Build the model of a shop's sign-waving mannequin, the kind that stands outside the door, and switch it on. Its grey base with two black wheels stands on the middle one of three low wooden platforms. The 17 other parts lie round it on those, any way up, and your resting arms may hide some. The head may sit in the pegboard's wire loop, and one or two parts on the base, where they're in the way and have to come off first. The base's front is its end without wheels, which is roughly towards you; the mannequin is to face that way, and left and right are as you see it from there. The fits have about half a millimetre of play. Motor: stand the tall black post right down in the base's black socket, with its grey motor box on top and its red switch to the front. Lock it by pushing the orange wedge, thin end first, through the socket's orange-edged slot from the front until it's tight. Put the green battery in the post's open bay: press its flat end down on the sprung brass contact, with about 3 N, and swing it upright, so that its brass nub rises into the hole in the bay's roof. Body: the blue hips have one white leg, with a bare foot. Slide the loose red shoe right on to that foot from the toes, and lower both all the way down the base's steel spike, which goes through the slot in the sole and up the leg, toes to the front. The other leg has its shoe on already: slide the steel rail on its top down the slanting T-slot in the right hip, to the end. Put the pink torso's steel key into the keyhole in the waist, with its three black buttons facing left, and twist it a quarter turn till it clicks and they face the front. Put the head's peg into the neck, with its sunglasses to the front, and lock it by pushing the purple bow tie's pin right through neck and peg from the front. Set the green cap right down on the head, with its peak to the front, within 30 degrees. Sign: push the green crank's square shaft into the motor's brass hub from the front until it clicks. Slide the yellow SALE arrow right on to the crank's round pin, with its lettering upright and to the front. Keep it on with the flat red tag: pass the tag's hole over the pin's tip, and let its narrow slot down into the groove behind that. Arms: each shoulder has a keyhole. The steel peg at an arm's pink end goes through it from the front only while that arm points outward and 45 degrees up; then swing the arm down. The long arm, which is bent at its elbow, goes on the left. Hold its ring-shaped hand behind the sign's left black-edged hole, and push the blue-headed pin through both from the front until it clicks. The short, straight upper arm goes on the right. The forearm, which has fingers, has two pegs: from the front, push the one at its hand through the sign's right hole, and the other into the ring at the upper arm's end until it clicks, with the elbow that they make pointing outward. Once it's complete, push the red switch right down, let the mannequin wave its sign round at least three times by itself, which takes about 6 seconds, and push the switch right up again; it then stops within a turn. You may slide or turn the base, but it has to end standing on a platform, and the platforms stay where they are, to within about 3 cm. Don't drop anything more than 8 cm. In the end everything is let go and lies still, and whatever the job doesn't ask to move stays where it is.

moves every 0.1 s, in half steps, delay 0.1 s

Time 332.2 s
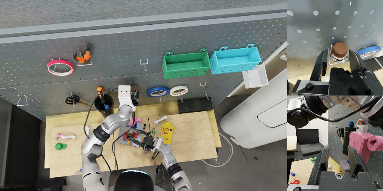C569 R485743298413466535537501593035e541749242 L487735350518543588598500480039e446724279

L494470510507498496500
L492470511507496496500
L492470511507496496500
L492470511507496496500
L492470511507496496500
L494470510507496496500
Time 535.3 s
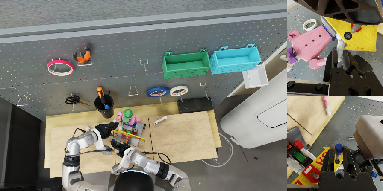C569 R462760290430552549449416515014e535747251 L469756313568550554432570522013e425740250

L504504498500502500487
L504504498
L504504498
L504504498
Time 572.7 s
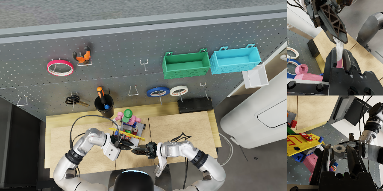C569 R488741279411544507457420457030e565720255 L488741282586550486455560434014e421729256

hold
hold
R500502500500500500470
R500502500500500500470
R500500500500498500479
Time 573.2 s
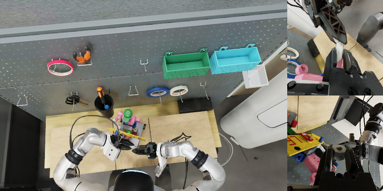C569 R488741279411545507457421457022e565720255 L488741282586550486455560434014e421729256

R500500500500498500479
R500500500500500500479
hold
hold
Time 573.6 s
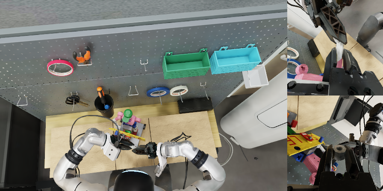C569 R488741279411545507457421457022e565720255 L488741282586550486455560434014e421729256

hold
hold
L500500500500500500514
L500500500500500500512
L500500500500500500510
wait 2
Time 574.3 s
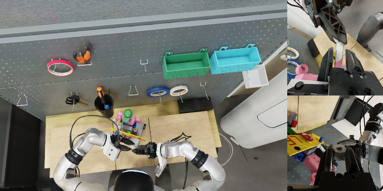C569 R488741279411545507457421457022e565720255 L488741282586550486455560434025e420729255

hold
L489494501
L479488502
L462478504
L452470507
L464478505
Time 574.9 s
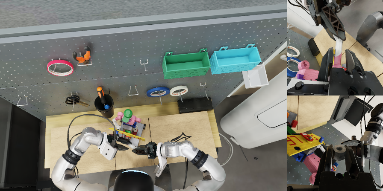C569 R488741279411545507457421457022e565720255 L483738283585550486454560434025e419727254

L483488502e491484496
L496496500e495490498
hold
hold
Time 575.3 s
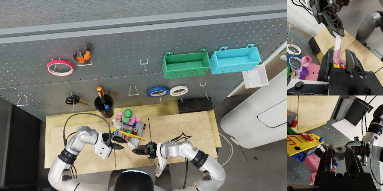C569 R488741279411545507457421457022e565720255 L481736283586550486455560434025e418725254

hold
hold
R505510493479506504490
R511520486461514507490
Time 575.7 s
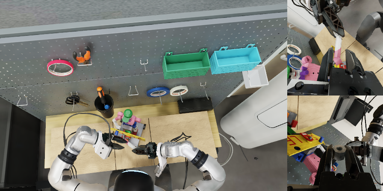C569 R488741279411545507457420458022e566721254 L481736283586549486455560434025e418725254

R517526476437522512490
R519528472427526515490
R516528474422528518490
R511530478420528519490
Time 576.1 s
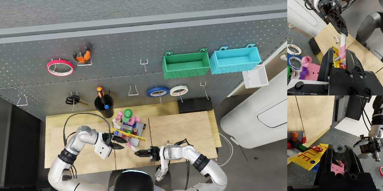C569 R491746275408539503461408499022e567723250 L481736283586549486455560434025e418724254

R507534487420528515490
R503540492419528513490
R488546502421532516490
R476554510422538518490
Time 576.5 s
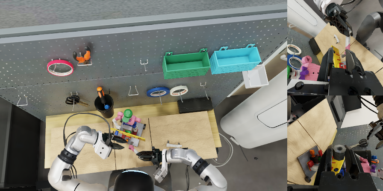C569 R492753274405532504474416547022e566727247 L481736283586549486455560434025e418724254

R472552515437534517490
R474548516450530512490
R487530509471518506490
R495514503486508503490
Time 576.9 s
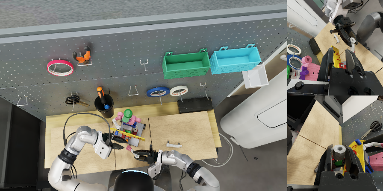C569 R487760277404526513492433574022e563733246 L481736283586549486455560434025e418724254

R500504496
R499500494
R496498493
R496498493
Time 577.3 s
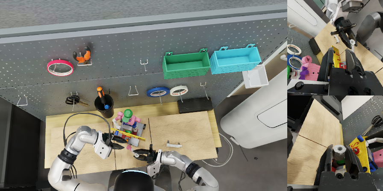C569 R487761278404526514492434575022e562734246 L481736283586549486455560434025e417725252

R498498492
R498498492
R498498492
R498498492
R498498492
R498498492
R498498492
R498498492 L501526497502486495500
R498498492 L501552493503472487500
R496498493 L501582488505458484500
R498500496 L502588490512452480500
L504594491514450479500
